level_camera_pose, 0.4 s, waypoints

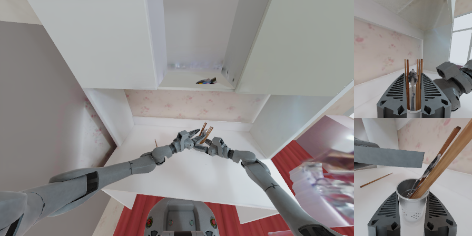R 157 643 491, -68 37 63, 68 0 73, 100. L 170 527 485, 82 7 57, 57 0 -82, 51. Base. Camera 699, -1 62 78, 100 1 0
R539661373432537563568500573100 L543632371582507557557500418051 B500500500

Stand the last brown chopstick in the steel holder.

R539661373432537563568500573095 L514633353588519544542512410054
